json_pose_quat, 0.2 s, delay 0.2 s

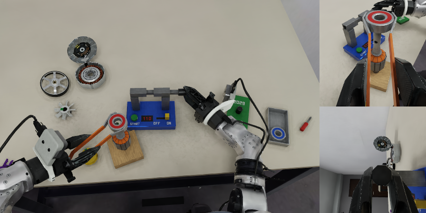R 413 -134 103, 89 46 0, 0 1 -100, 19. L 296 124 168, 39 -85 -35, -91 -42 0, 30. Camera 60 31 687, 48 -12 -87, -25 -97 0
{"right": {"position": [0.413, -0.134, 0.103], "rotation": [0.605, -0.602, 0.370, -0.367], "gripper": 0.019}, "left": {"position": [0.296, 0.124, 0.168], "rotation": [0.308, 0.692, -0.442, 0.481], "gripper": 0.030}}

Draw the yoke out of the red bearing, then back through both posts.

{"right": {"position": [0.418, -0.112, 0.103], "rotation": [0.601, -0.604, 0.370, -0.370], "gripper": 0.015}, "left": {"position": [0.296, 0.125, 0.142], "rotation": [0.302, 0.694, -0.443, 0.480], "gripper": 0.000}}
